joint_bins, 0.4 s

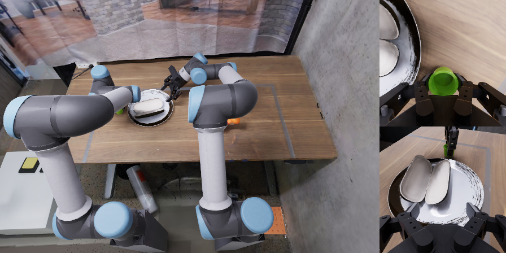R joints -176 -41 72 -102 -42 -115, 674 112 60, -27 73 -63, 94 35 0, 84. L joints -181 -60 101 -132 -90 154, 607 374 29, -1 0 -100, -42 91 0, 42. Camera -134 -32 1042, 52 1 -86, -3 -100 -2

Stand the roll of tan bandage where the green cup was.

128 128 128 128 128 128 254 128 124 126 134 128 128 6
